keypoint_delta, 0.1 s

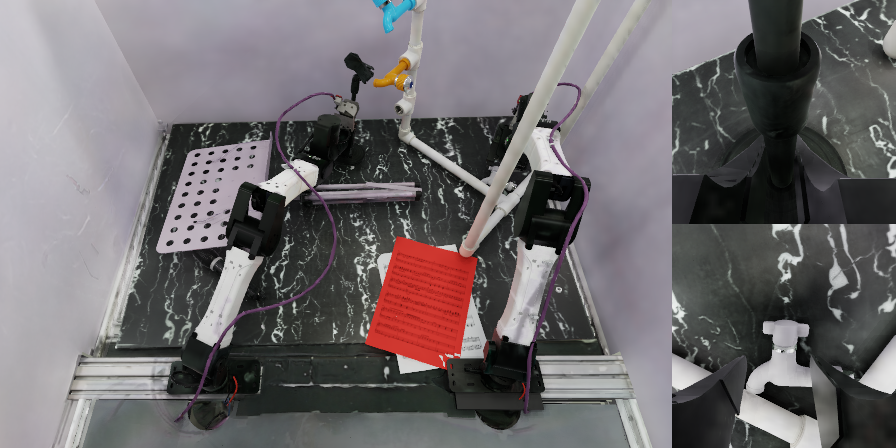R 435 895 730, 7 85 52, 95 9 -29, 49. L 22 888 824, 42 33 85, 90 1 -44, 15. Camera 949, -2 86 52, 100 2 0

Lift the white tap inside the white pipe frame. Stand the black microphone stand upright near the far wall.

R500497500496498503504499500 L499500507486483512513483498
